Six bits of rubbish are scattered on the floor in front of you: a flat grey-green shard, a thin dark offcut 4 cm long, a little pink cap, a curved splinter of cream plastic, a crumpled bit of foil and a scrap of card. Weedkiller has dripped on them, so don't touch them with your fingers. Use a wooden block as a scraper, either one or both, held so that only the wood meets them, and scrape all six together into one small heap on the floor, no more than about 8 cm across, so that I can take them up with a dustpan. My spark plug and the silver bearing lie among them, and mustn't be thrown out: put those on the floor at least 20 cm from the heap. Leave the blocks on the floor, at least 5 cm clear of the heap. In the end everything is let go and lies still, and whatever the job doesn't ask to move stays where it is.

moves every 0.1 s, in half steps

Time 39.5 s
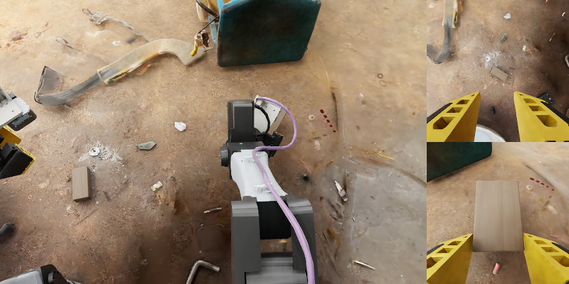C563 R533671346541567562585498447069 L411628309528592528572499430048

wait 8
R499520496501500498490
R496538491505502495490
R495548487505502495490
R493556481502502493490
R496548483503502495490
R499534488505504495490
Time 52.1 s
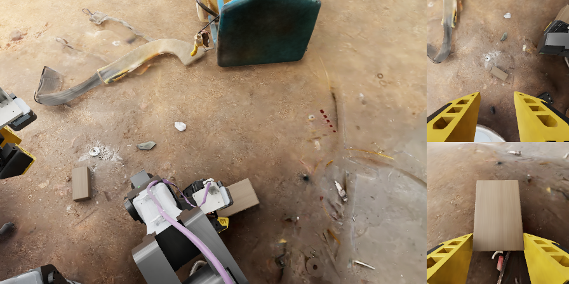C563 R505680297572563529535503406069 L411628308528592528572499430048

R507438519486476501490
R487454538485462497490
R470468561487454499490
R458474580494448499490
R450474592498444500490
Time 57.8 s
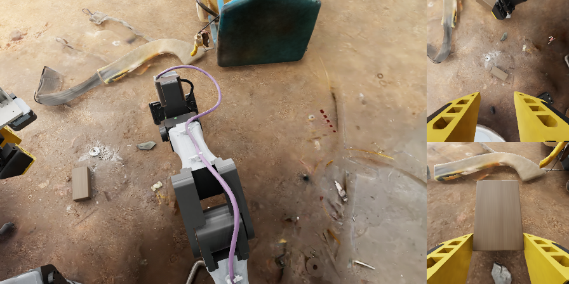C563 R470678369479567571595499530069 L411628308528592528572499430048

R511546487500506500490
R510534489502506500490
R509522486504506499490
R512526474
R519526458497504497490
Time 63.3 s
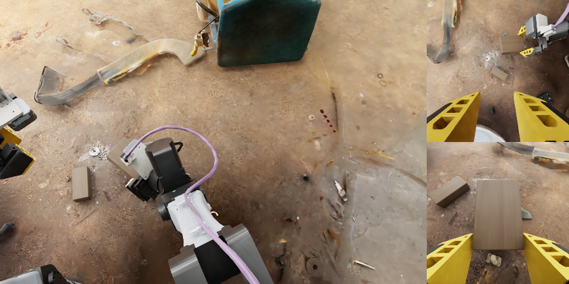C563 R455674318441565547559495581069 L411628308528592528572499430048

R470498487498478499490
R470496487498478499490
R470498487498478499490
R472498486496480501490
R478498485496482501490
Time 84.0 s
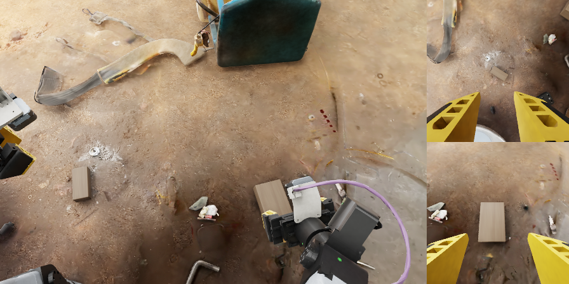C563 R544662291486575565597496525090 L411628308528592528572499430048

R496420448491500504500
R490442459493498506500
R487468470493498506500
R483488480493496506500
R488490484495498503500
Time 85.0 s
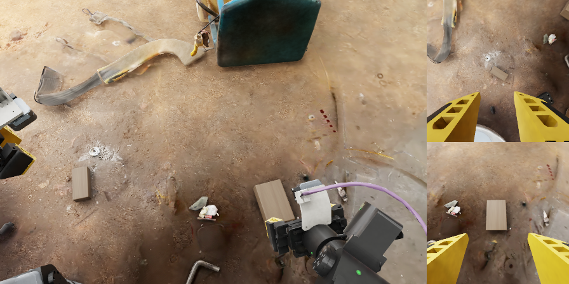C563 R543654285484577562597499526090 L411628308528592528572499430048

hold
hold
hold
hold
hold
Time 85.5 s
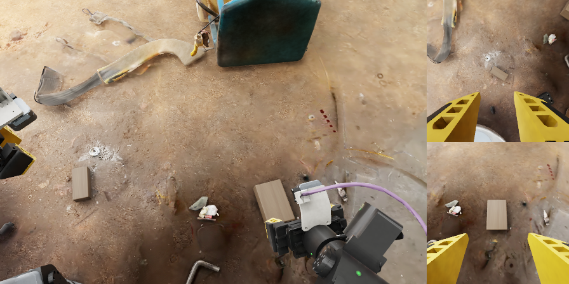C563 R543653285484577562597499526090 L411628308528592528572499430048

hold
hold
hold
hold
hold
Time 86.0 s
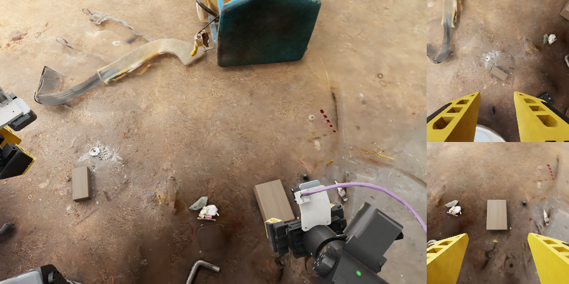C563 R543653285484577562597499526090 L411628308528592528572499430048

hold
hold
hold
hold
hold
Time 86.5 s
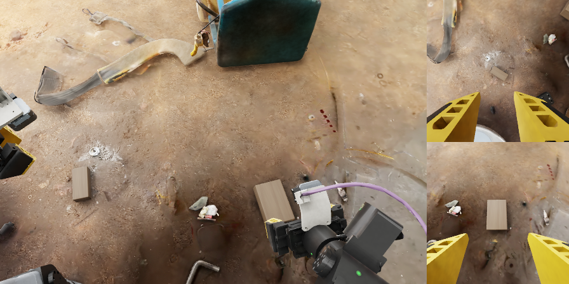C563 R543653285484577562597499526090 L411628308528592528572499430048

done
